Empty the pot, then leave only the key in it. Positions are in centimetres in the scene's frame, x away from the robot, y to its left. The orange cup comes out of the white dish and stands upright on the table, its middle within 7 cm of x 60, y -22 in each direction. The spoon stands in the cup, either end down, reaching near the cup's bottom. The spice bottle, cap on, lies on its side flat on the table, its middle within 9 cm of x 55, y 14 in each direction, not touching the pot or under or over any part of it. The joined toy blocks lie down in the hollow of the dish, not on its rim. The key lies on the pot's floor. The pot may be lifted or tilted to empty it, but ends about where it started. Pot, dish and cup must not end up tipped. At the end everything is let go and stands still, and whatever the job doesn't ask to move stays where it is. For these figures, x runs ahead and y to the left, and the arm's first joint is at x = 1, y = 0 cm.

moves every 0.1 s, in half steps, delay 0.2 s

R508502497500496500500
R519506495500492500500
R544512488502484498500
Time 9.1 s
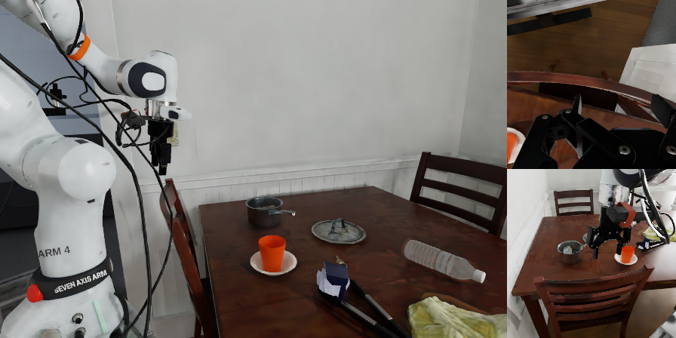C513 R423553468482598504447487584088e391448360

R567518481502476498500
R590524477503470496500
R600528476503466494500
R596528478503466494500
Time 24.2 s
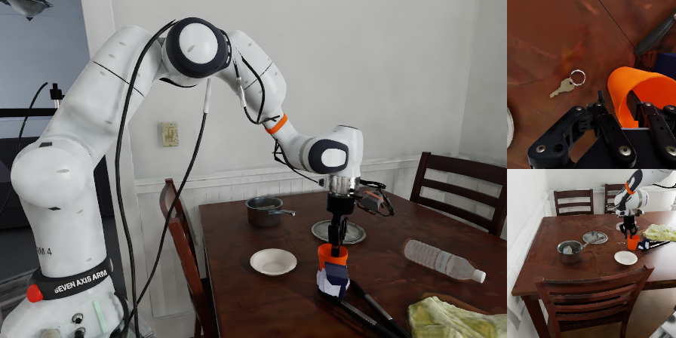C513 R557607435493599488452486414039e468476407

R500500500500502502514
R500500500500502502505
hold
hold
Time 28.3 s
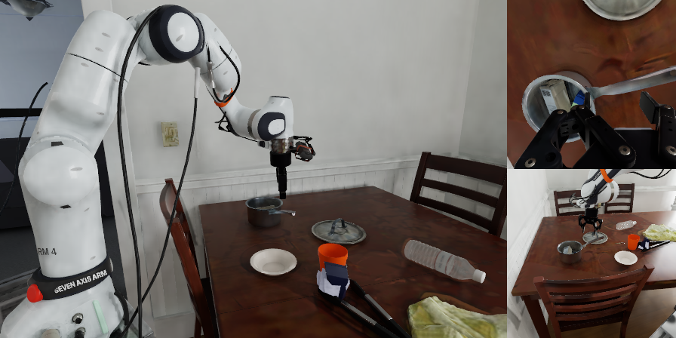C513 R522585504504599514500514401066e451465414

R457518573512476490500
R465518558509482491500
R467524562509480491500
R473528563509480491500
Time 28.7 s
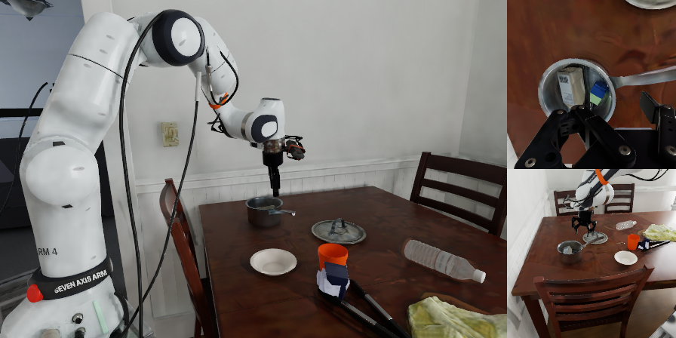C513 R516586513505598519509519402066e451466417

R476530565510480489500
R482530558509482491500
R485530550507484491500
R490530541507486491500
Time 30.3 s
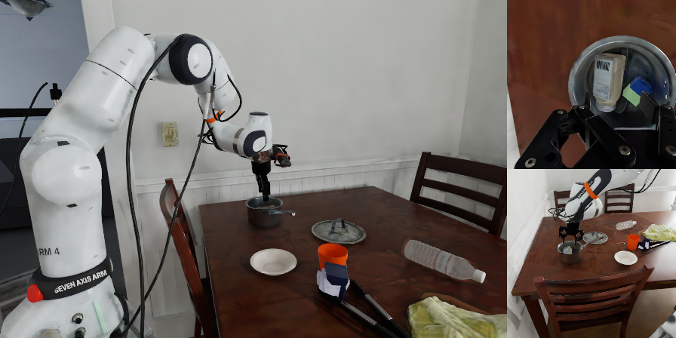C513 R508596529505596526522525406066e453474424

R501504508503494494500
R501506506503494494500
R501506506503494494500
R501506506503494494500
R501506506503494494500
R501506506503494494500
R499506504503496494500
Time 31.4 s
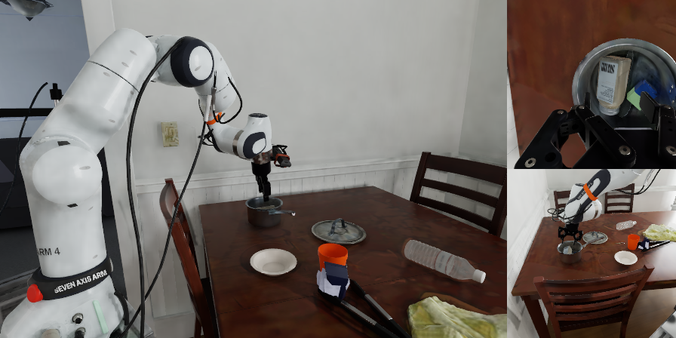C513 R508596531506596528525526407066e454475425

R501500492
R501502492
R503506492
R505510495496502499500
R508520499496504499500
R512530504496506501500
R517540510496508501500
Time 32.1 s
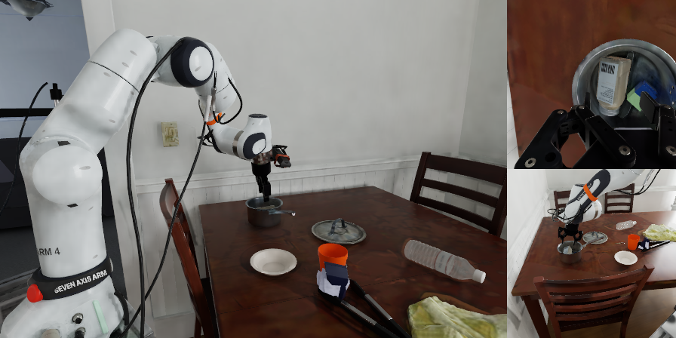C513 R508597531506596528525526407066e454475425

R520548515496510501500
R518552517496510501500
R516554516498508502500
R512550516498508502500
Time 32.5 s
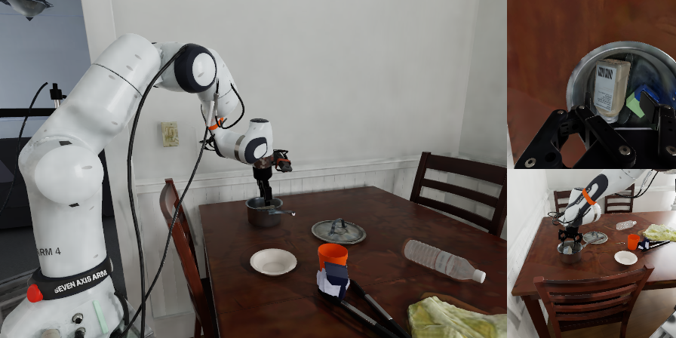C513 R509602531506596527524525406066e455479428

R512544516500506500500
R510532514500506500500
R508526511
R509520509
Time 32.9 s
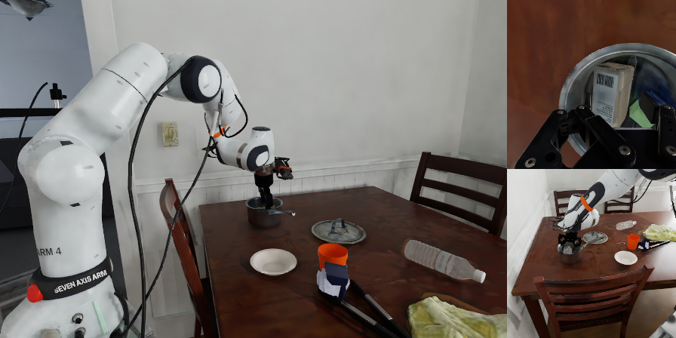C513 R510611533505596526522524406066e457484431

R509518509
R509514507
R507516507
R505518505498506498500
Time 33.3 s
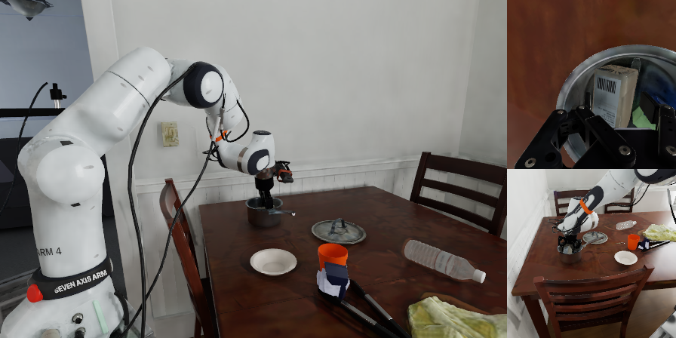C513 R510613534505596526522525406066e458487432

R506516503498506498500
R506514503
R504510501
R506506501
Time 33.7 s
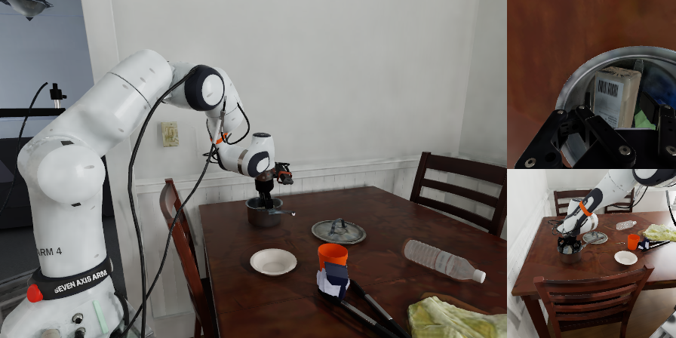C513 R510615534506596526522524406066e458488432

R506504499
R506502499
R506502501
R504502501
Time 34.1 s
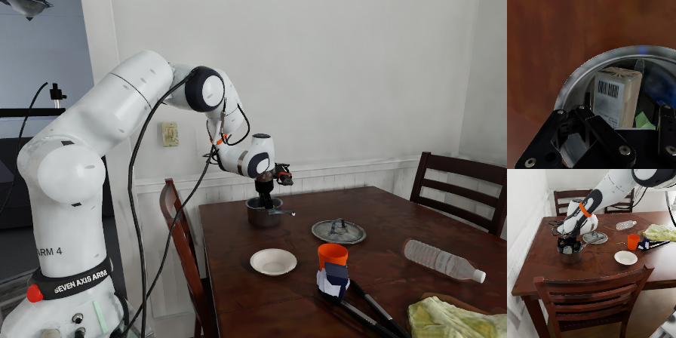C513 R510616534506596526522524406066e458489433

R504502501
R504502501
R506502501
R506502501
R504502501
R504502501
hold
R504500501500504500460
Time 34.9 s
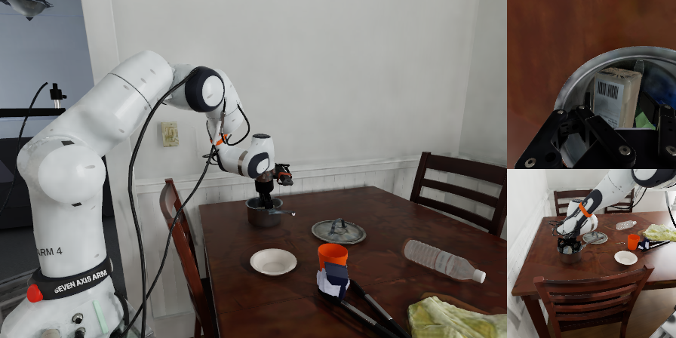C513 R511616534506596526521524405066e458489433

R504500501500504500460
R504500501500502500460
R502502500500502500460
R502502500500502500460
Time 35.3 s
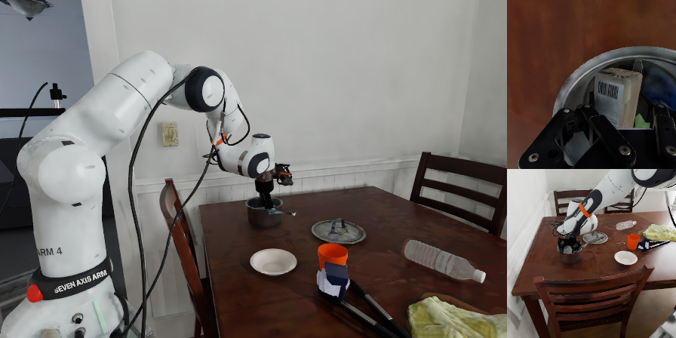C513 R511616534506596526521524405055e458489433

R502502500500502500460
hold
hold
hold
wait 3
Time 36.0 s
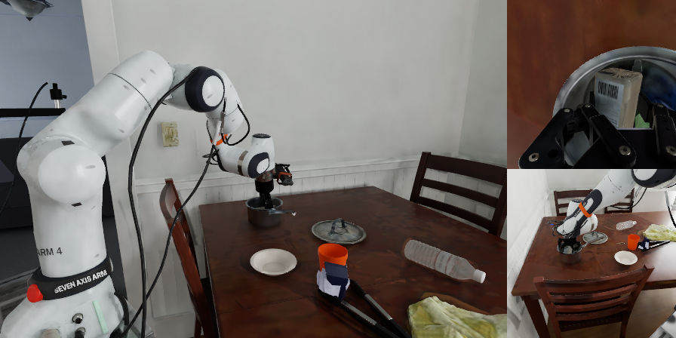C513 R511616534506596526521524405055e458489433

hold
hold
R502498500
R502494498
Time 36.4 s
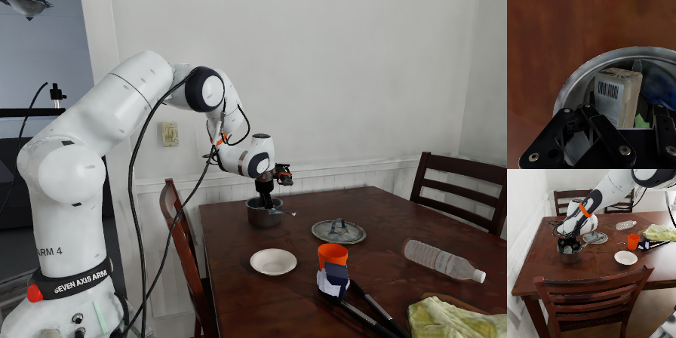C513 R511616534506596526520524405055e458489433

R500482498
R501472496
R499450490
R496428483
R494400475
R487376466
R469368449497502504490
R455368435495506505490
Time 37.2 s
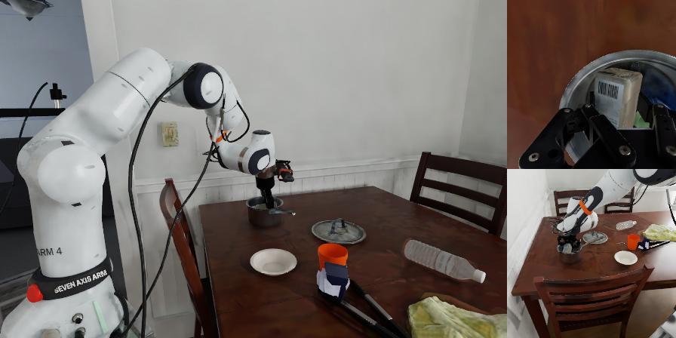C513 R512610535508596527520525405055e457486432

R432394413495510507490
R417418401495514509490
R419442405495514509490
R415462403497516510490
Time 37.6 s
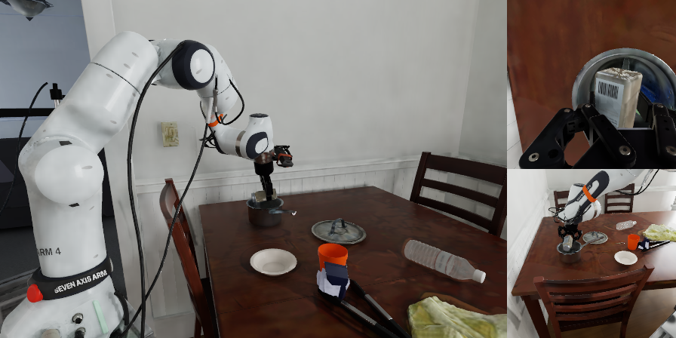C513 R510594530509596527516525405055e452474425

R413472403499518510490
R412478398501520508490
R410486396501524508490
R410490394501524508490
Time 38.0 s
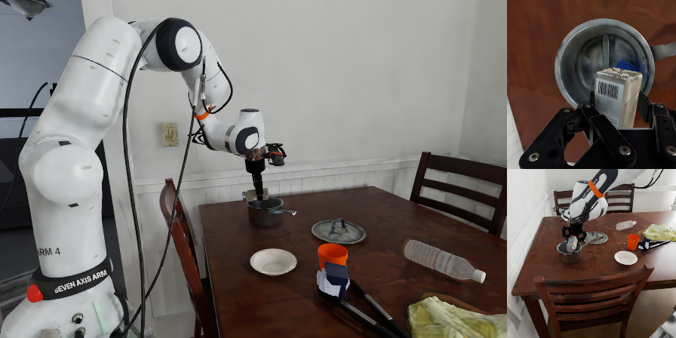C513 R501593520508597524508524403055e447466420

R419492403501524506490
R426508410503524507490
R433524418503526507490
R442526429501522504490
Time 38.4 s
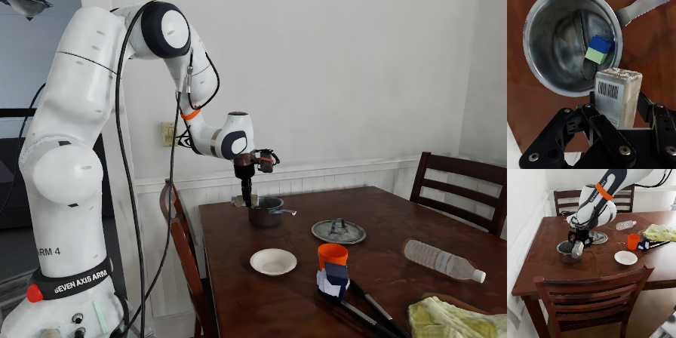C513 R492595510508597523497524403055e443461416

R452542443501520504490
R462548454501520504490
R473548464502518502490
R482548473502514502490
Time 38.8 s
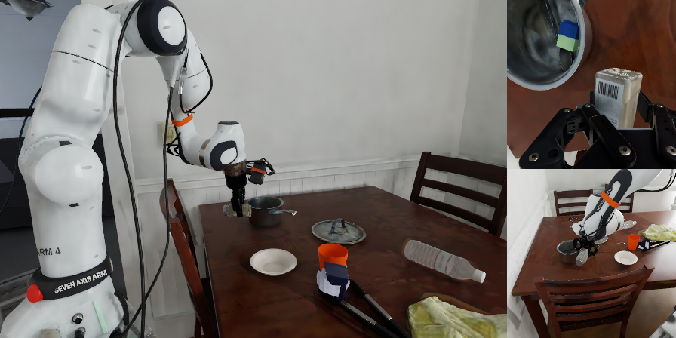C513 R485602502508597523487524404055e442460416

R487542480500510502490
R490534484500508502490
R494526487500506500490
R495512491
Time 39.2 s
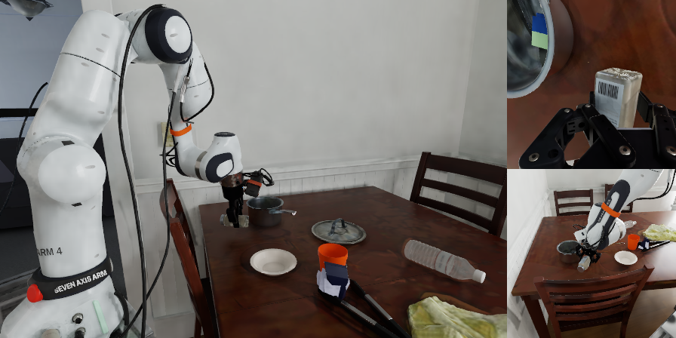C513 R483611499508597523480524405055e443463419

R497506493
R497504495
R499504496
R501506496
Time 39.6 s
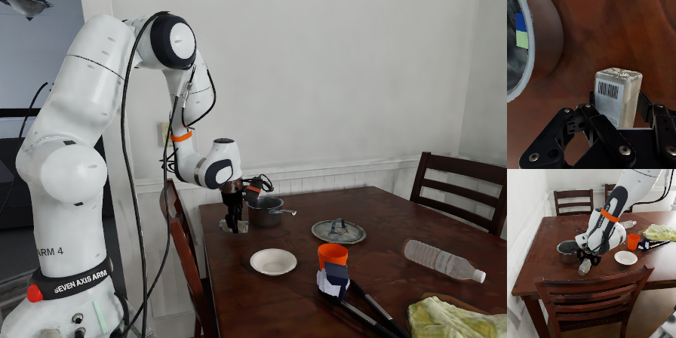C513 R482616498508597522479524405055e445466422

R501506496
R500504498
hold
hold
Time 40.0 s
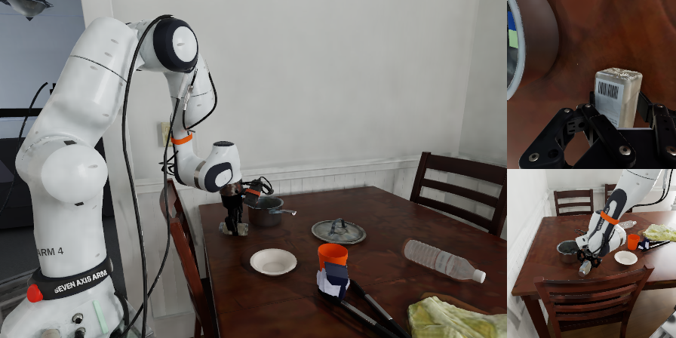C513 R482618498508597523478524405055e445467423

R499498496
R499498496
R499498494
R499498494
R499498494
R499498494
R499498494
R499498494
R499498494
R499498494
R499498496
R497498495
R497498495
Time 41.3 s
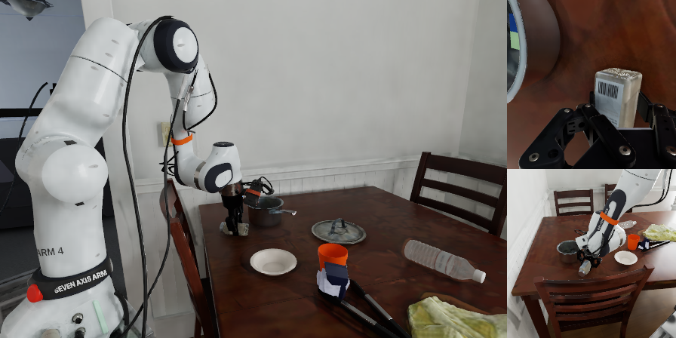C513 R482618498509597523478524406055e446467423

R497498495
R497498495500500500514
R497498495500500500513
R497498495500500500513
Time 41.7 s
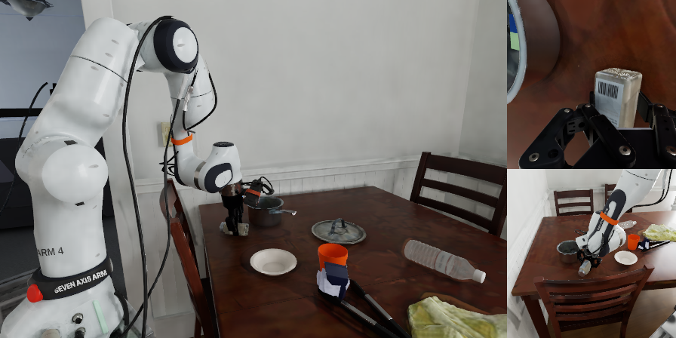C513 R482618498509597523478524406055e445467423

R497498495500500500508
R496496497
R496496497
R498496500
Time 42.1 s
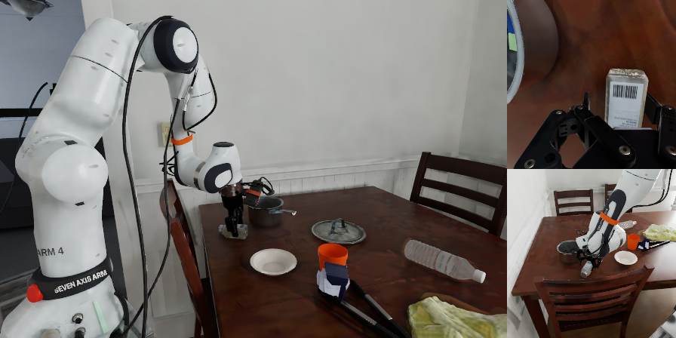C513 R482618498509597523477524406068e445467423

R498496500
R498496500
R498496500
R498496500
R498486498
R499478496
R502456498498500502500
R504438501493500503500
R513416508483504508500
R524398518474508510500
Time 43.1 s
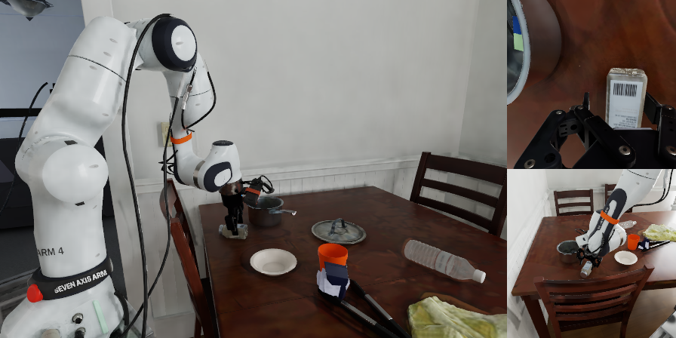C513 R482616498509597523477525406068e444466422

R543394537464512513500
R557398553456514514500
R568422560452514513500
R580448564452516513500
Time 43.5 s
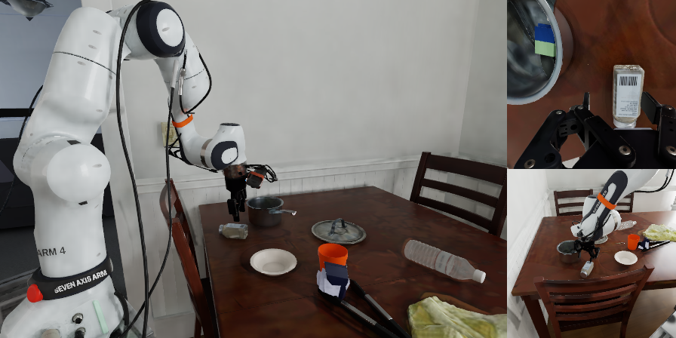C513 R485603501504599512473512404068e439461419

R577478558458514508500
R579506558461512506500
R577522554463510507500
R574524549465510505500
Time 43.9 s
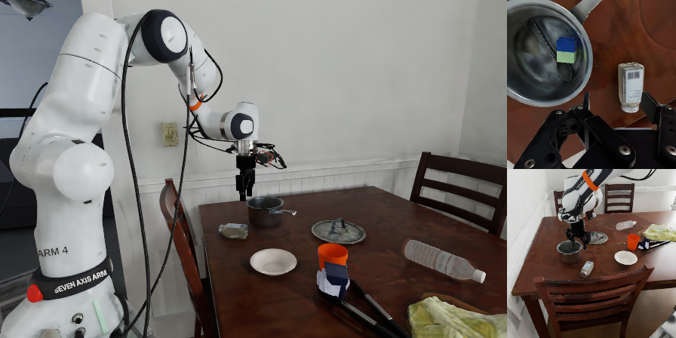C513 R492590510496599491467490406068e441467425

R568520544469508504500
R563520537474508500500
R556518530478506499500
R551516524480506497500
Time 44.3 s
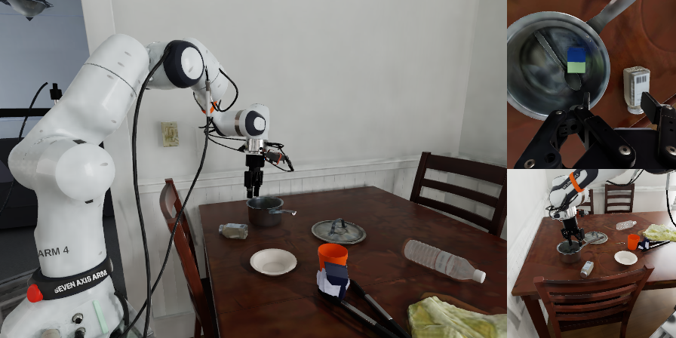C513 R498592516490597478465476410068e447479434

R548514517482506497500
R545512513482506497500
R541512508484506496500
R540516504486504496500
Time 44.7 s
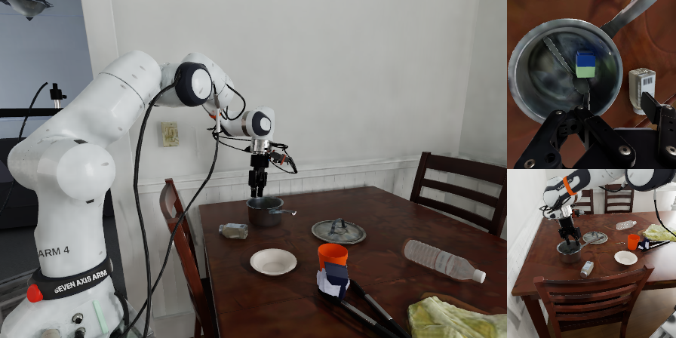C513 R501593519488596474464471411068e450488439

R538518501486504496500
R535516497488504496500
R531512494491504495500
R529510492491504495500
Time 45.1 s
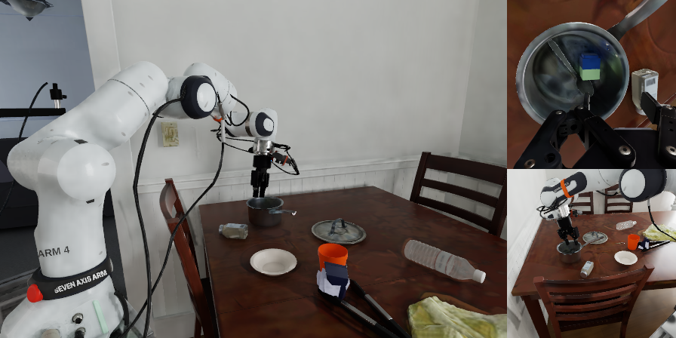C513 R502595521487595471464468413068e451496442

R526504488491504495500
R524502487491504495500
R524502485491504495500
R524504485491504495500
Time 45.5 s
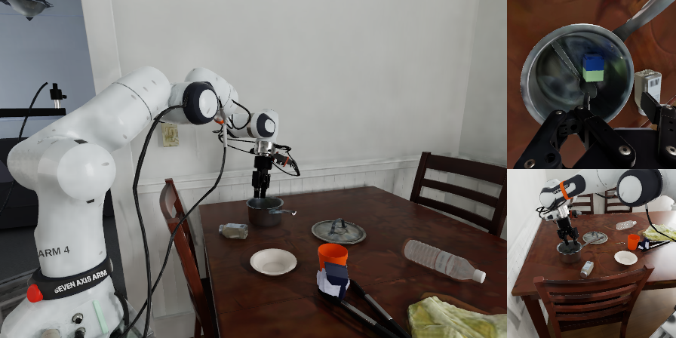C513 R503595522487595471463468413068e452499443

R525504483491504495500
R523506483493504493500
R523506483493502493500
R523504483493502495500
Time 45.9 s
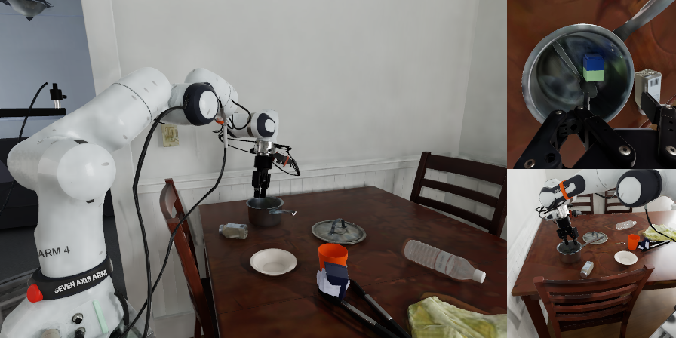C513 R503595522487595470463468413068e452500443

R523504483493502495500
R523504483493502495500
R523504483493502495500
R523504483493502495500
R520504485493504495500
R516504490494504497500
R508504497
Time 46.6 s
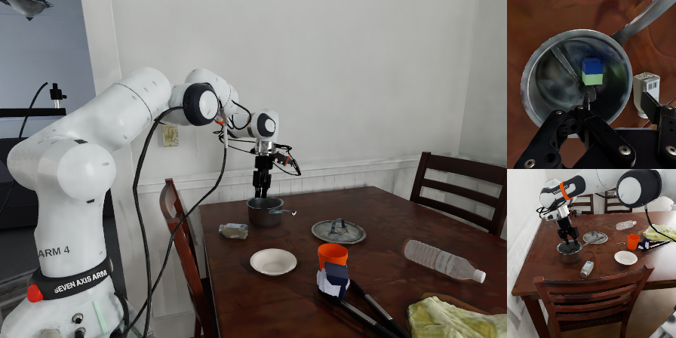C513 R505595521489594468463466414068e452500443

R506502499
R504500501
hold
hold
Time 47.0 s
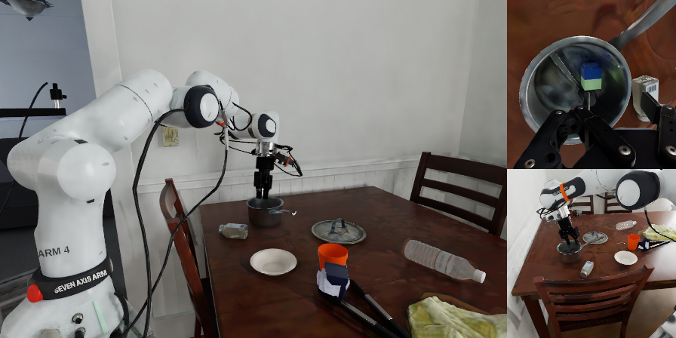C513 R506596520489594467462465414068e452501443

hold
hold
hold
hold
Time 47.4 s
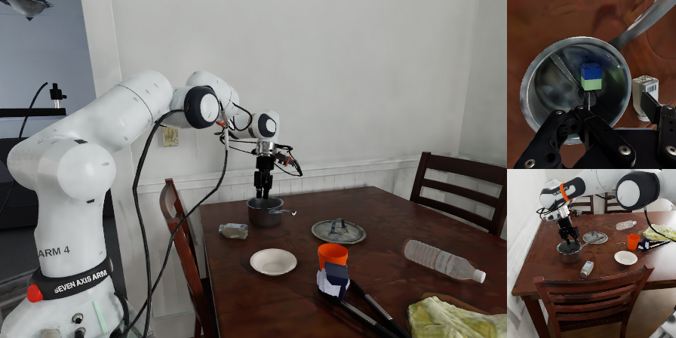C513 R506596520489594467461465415068e452502444

hold
hold
hold
hold
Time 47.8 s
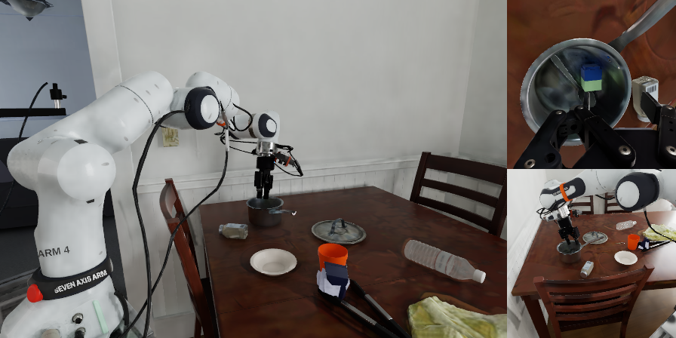C513 R506596520489594467461465415068e453502444

hold
R500506502502500500482
R500510502502500500482
R504522503502500500484
R505532505502500500494
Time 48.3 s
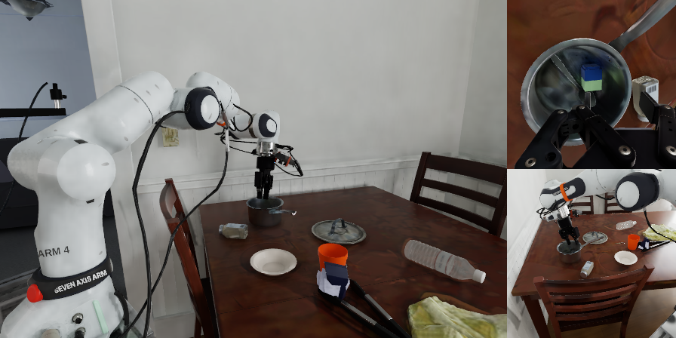C513 R506596520489594467461465415061e453503444

R507546509
R508554513
R508558513
R508560515
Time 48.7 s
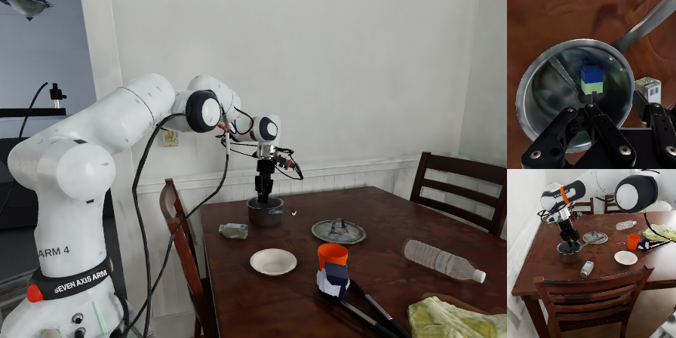C513 R506601520487593466461464415050e453505444

R508556513505500497500
R508548513507500497500
R506542511
R505536509
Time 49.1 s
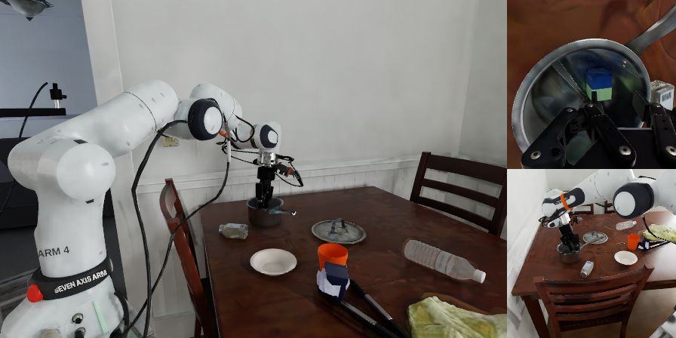C513 R506608520488593466461464415050e454510445

R505530507
R503526507
R503522507
R503522505
